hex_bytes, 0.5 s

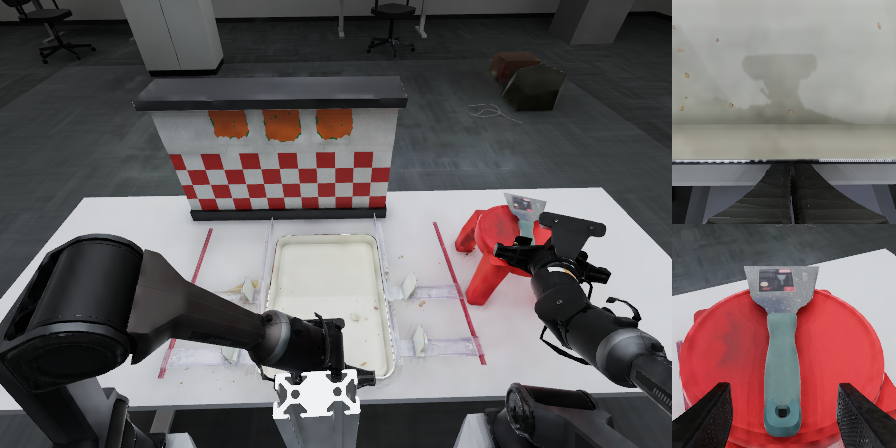R 363 444 395, 32 45 84, 94 -1 -35, 56. L -21 618 216, -1 99 15, 100 0 4, 0. Camera 637, 0 70 72, 100 1 0

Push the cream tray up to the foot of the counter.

78D7EA99E8008008007439B87FE84E8038017F7FFF
